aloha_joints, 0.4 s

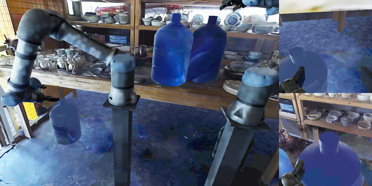R joints -55 -50 -128 -28 81 4, 428 -213 482, 81 38 -44, 42 -91 0, 87. L joints 15 -152 -92 -64 36 133, 193 904 -172, 87 -13 -47, -15 -99 0, 88. Camera -714 79 407, 89 16 -43, 20 -98 5
[0.267, -2.658, -1.603, -1.108, 0.627, 2.319, 1.00, -0.954, -0.878, -2.232, -0.489, 1.411, 0.064, 0.99]

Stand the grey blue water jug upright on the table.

[0.193, -2.944, -1.317, -0.865, 0.504, 2.020, 1.00, -0.954, -0.878, -2.232, -0.489, 1.411, 0.064, 1.00]
